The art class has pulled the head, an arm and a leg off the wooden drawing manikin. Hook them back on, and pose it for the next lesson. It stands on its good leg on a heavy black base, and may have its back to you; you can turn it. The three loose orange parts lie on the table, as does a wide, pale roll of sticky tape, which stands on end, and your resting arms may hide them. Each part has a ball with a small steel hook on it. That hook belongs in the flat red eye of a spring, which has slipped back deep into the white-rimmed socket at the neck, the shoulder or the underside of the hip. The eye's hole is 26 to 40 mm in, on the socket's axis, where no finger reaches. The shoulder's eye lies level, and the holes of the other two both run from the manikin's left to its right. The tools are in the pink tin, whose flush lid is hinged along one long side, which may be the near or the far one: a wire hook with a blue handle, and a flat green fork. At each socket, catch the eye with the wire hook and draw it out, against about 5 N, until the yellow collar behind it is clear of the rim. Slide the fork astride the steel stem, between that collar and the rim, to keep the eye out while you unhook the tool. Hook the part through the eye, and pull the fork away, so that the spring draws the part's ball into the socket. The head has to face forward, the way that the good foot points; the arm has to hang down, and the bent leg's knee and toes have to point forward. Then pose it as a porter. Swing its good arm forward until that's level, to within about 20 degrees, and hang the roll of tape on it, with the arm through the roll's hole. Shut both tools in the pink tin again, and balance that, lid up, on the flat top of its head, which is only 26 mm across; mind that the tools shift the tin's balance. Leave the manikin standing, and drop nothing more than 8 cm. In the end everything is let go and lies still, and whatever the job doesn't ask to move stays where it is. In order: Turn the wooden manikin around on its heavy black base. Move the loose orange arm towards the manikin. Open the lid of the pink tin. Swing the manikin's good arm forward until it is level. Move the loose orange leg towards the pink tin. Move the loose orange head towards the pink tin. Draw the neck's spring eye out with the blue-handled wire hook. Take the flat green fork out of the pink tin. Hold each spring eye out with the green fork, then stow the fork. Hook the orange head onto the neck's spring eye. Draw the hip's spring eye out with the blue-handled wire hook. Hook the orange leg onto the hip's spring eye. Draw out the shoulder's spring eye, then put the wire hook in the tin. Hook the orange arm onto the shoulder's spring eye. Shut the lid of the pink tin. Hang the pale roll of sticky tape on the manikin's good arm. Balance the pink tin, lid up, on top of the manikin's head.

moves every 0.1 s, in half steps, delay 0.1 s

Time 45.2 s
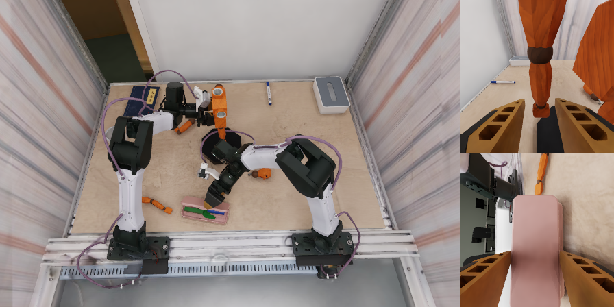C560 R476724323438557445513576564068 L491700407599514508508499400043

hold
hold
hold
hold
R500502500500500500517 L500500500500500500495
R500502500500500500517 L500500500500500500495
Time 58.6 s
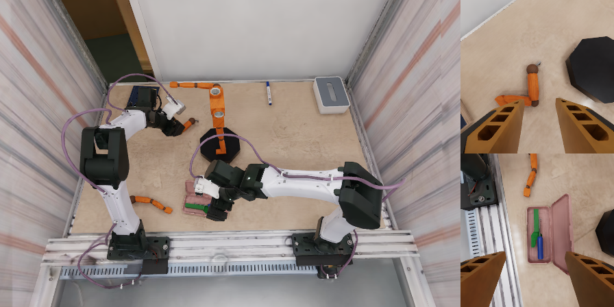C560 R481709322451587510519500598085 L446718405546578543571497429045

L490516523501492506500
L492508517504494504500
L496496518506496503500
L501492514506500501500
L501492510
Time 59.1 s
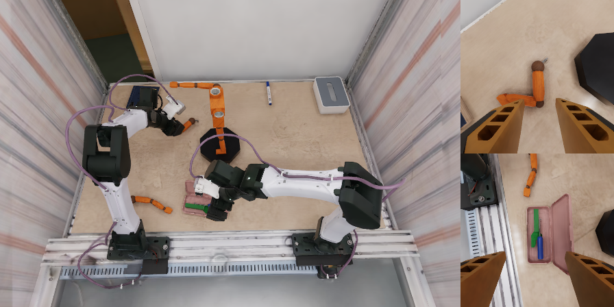C560 R481709322451587510519500598085 L445721407542579544573499432045

L502498504
hold
hold
hold
hold
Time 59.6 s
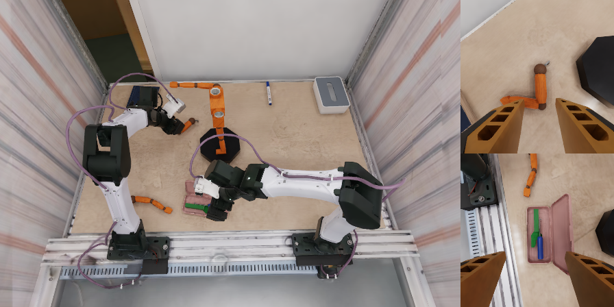C560 R481709322451587510519500598085 L445720408542579545573500432045

hold
L509514511502498498500
L518528524504496498500
L524540526
L524540524500498498500
L514522519
L508512521
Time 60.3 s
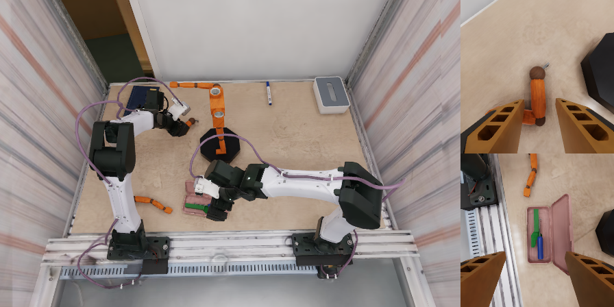C560 R481709322451587510519500598085 L449728411543579544572499431045

L506508519
L505506515
L505512511
L505512511
L505512513
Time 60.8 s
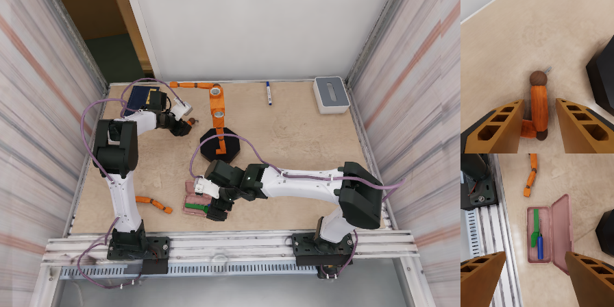C560 R481709322451587510519500598085 L451730413544578545573499431045

L507512511
L505512511
L505512509498496502500
L501508508
L499504506
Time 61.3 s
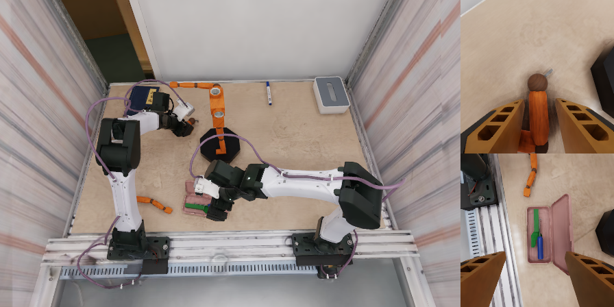C560 R481709322451587510519500598085 L452733414544578545572499431045

hold
L496502500
L496502500
hold
hold
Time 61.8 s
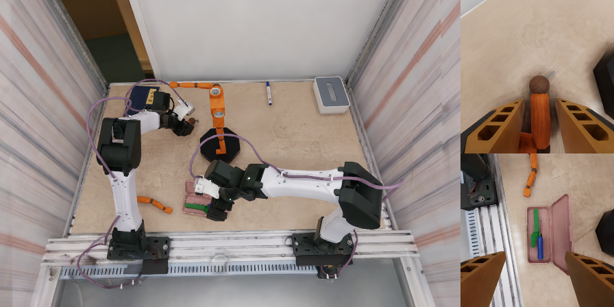C560 R481709322451587510519500598085 L452733415543578545573499432045

hold
L500504498
L500504496
L500504496
L500502496
L500502496
L500502496500502500460
L500502496500500500460
